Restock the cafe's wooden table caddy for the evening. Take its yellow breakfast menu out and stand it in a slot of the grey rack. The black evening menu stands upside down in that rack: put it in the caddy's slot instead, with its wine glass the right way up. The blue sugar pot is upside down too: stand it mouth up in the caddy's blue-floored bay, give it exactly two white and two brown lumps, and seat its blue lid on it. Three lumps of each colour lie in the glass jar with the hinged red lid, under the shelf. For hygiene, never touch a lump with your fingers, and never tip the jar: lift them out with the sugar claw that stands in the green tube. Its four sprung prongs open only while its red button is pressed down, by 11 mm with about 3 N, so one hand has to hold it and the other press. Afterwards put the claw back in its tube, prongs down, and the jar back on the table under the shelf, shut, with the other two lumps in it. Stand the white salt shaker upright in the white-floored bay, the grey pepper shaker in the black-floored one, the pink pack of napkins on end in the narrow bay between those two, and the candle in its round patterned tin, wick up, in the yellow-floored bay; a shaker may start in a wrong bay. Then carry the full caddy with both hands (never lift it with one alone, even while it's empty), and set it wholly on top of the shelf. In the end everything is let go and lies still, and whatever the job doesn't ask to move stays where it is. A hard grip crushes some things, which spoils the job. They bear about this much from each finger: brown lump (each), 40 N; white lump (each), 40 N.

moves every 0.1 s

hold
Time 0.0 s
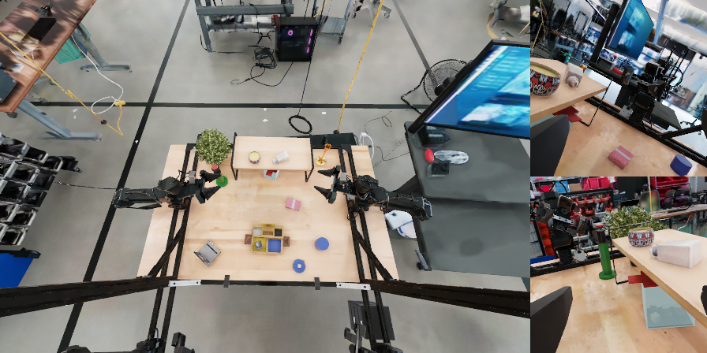C565 R556709343405501532532511594080 L448705339596486524515453413080

L501498499500501502500
L502496497501501504500
L504494496501502506500
L506493495501503508500
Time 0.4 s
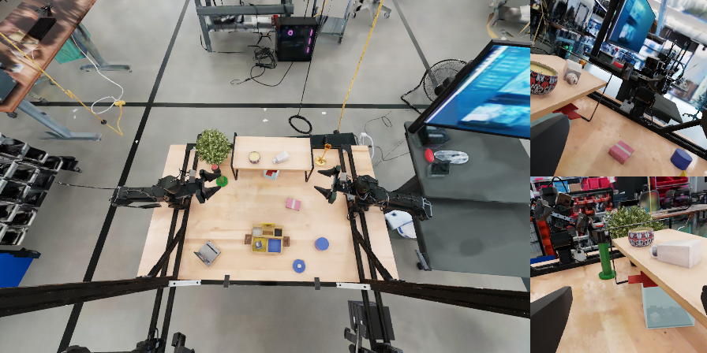C565 R556709343405501532532511594080 L449703338597492522516455412080

L507491494502503510500
L509490492502503512500
L512489491502504513500
L515488491502505514500
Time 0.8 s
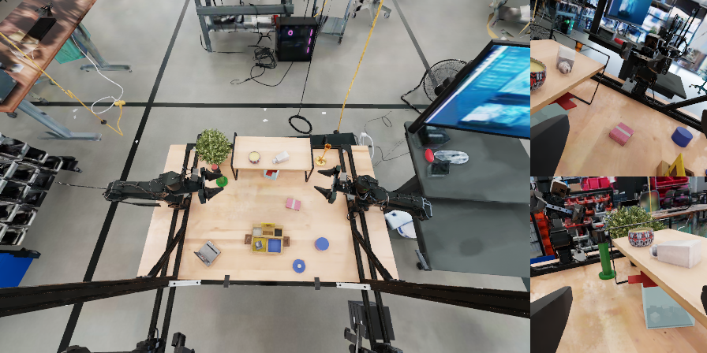C565 R556709343405501532532511594080 L452699335598505518519459411080

L517489490503505516500
L520490488503506517500
L523491486503506518500
L525493486503506518500
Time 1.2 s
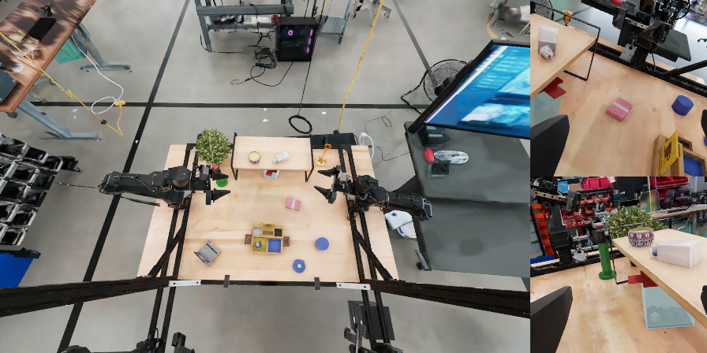C565 R556709343405501532532511594080 L461694330595530510520468407080

L528496484503507519500
L530500484504507520500
L532503482504508520500
L533506481504508519500
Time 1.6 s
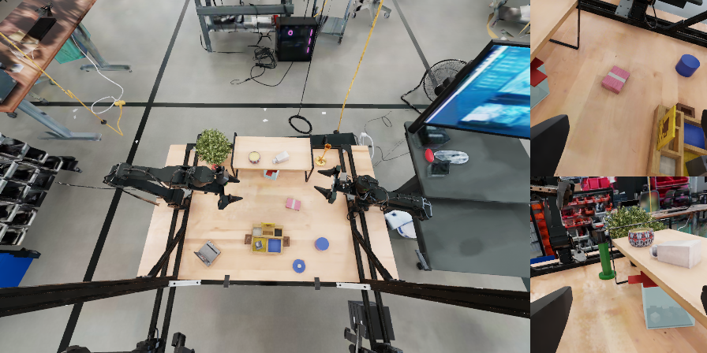C565 R556709343405500532532511594080 L474695323583556504518479404080

L533511480503508519500
L532515479503508520500
L531518479504508520500
L529522479504507519500
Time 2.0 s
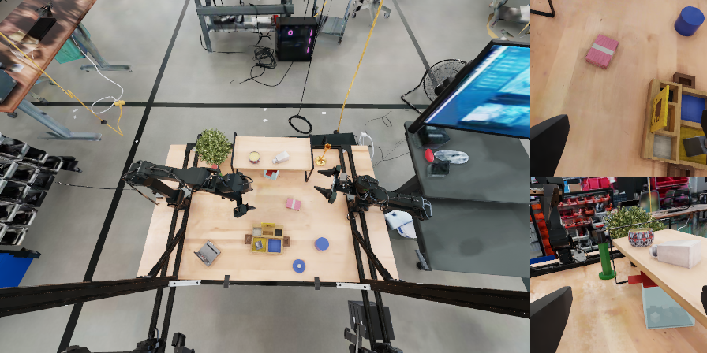C565 R556709343405500532532511594080 L487701315565576499513488402080

L527525479503507518500
L524527479503507517500
L521529479503507517500
L518529481503507516500
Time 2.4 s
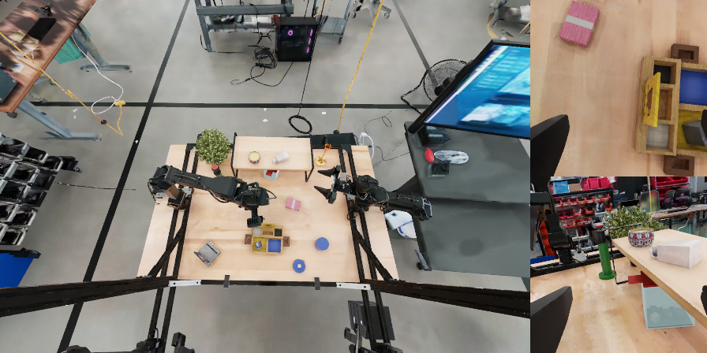C565 R556709343405500532532511594080 L497712307544590497505494400080

L515529483502506515500
L512529485502506513500
L509528486502505512500
L506524487502505510500
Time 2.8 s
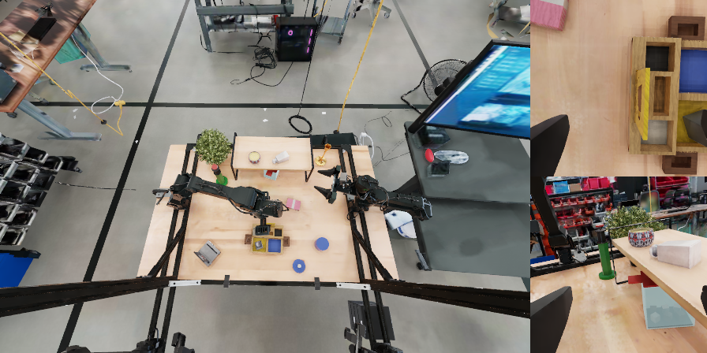C565 R556709343405500532532511594080 L501724301528596498499498400080

L504521490502503509500
L502517492501503508500
L502512494501502505500
L501508496500501503500
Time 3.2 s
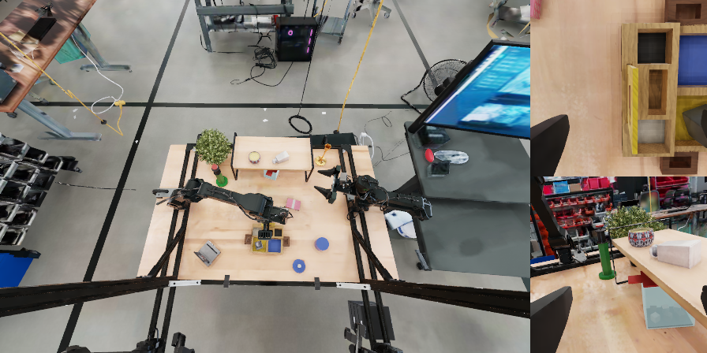C565 R556709343405500532532511594080 L502729299519598498496499400080

L500503498
L500500500
hold
hold
hold
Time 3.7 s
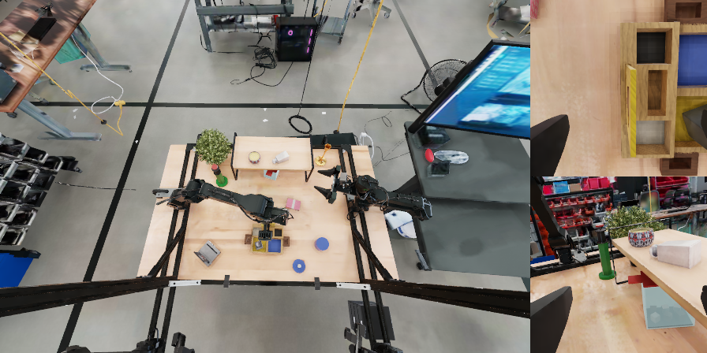C565 R556709343405500532532511594080 L502730298518598498495499400080

L500505500500500500460
L500511500501500501460
L501515500501500501460
L501514499500501500479
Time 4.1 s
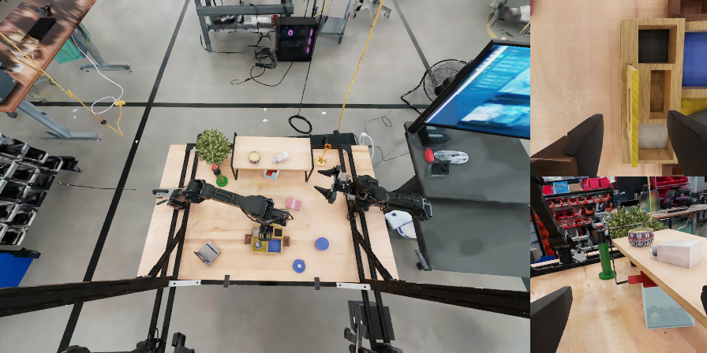C565 R556709343405500532532511594080 L502734298517598499495499400034

L502514499500501500491
L502513499
L502508500
L500507499
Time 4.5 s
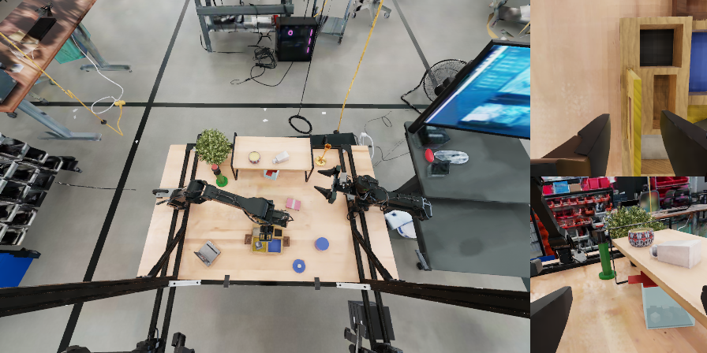C565 R556709343405500532532511594080 L503738298517598499495499400029

L501508499
L501506500500500500471
L500502500500500500471
L499501500500500501483
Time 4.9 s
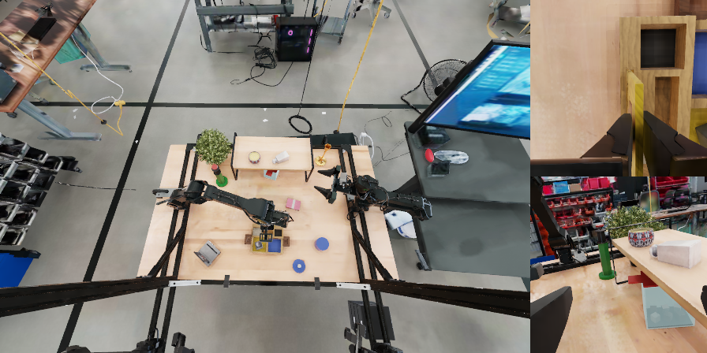C565 R556709343405500532532511594080 L503740298517598499495499400004

hold
hold
hold
L500496500
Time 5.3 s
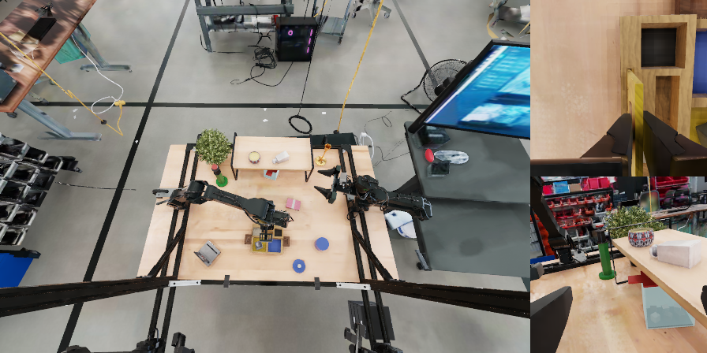C565 R556709343405500532532511594080 L503740298517599499495500400004

L500491500
L500488500
L499488500
L499488500
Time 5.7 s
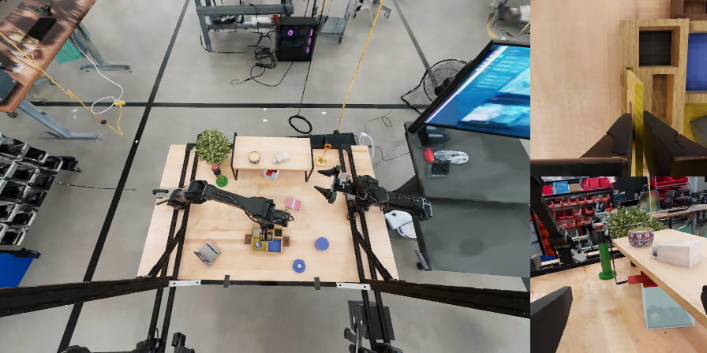C565 R556709343405500532532511594080 L503736298517599499495500400004

L500488500
L500487500
L499488500
L499493500
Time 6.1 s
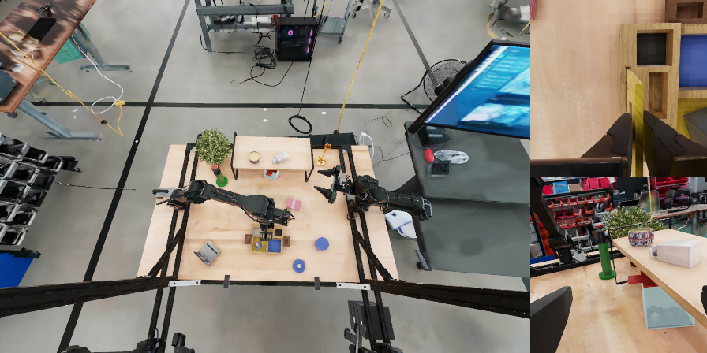C565 R556709343405500532532511594080 L503731298517599499495500400004

L500497500
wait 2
L498499498
L489497495500502499497
L477493490500504499497
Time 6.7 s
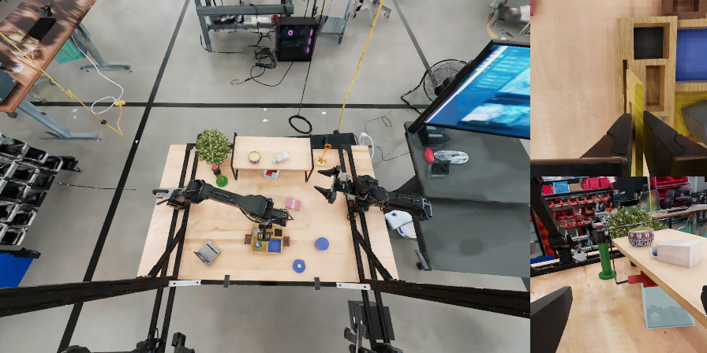C565 R556709343405501532532511594080 L501730298517599499494500400004

L467492487500505499497
L460492487500506498497
L455496489500506499497
L454498491499506499497
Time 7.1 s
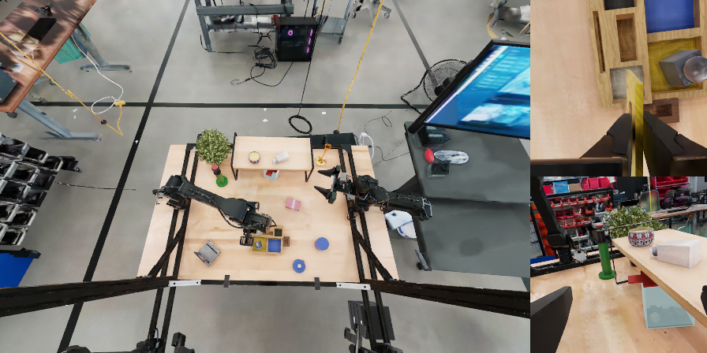C565 R556709343405501532532511594080 L486727292519598497485500401004

L458500495500506499497
L466502498500505499497
L479502499500503499497
L492501499
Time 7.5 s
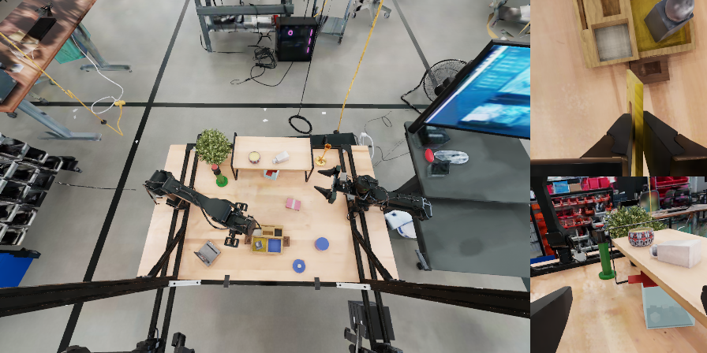C565 R556709343405501532532511594080 L473727291520598495479499402004

L498499499
hold
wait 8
L493501493500503499497
L472503476499511498497
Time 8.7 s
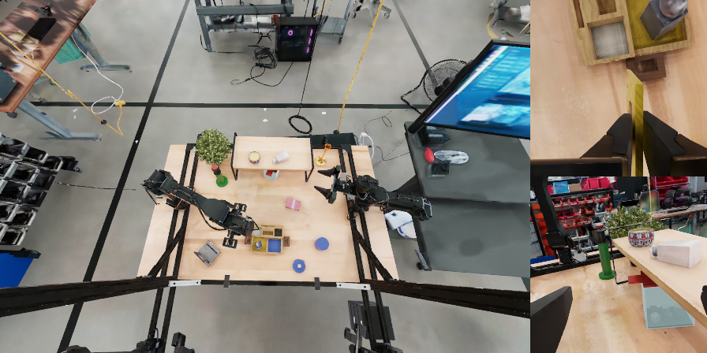C565 R556709343405500532532511594080 L472727290520598495478500402004

L446507460498520496497
L428510455498526495497
L423514463498527495497
L432515475497524496497
